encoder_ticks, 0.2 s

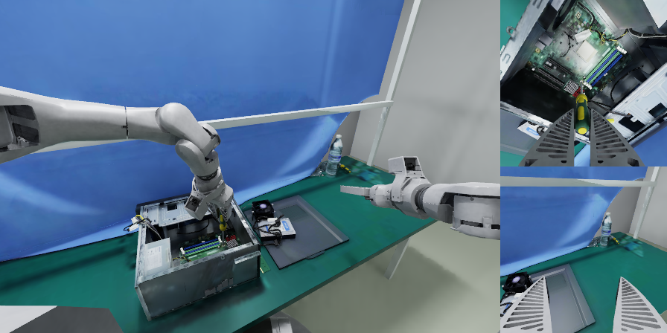R joints -93 -28 28 -141 63 -74 -24, 316 -349 288, 88 2 -47, 1 -100 -2, 119. L joints -11 47 104 -107 47 -47 -52, 307 118 185, 38 -6 -92, 45 88 12, 26. Base. Camera -242 24 655, 89 0 -45, -1 -100 0
988,1726,2366,446,2763,1210,1774,119,1918,2586,3233,833,2583,1512,1452,26,0,0,2048

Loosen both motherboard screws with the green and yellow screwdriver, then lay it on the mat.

988,1726,2366,446,2763,1210,1774,119,1927,2586,3235,813,2526,1592,1378,0,0,0,2048
